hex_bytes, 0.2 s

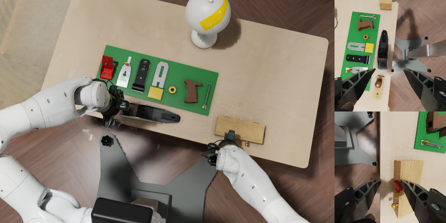R 231 1364 152, 8 94 34, 19 -35 92, 56. L -182 1210 255, 25 97 -3, -14 1 -99, 70. Camera 1413, -1 98 21, 100 1 0

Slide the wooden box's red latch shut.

7AD7E27F580080080057880080080080080080027F
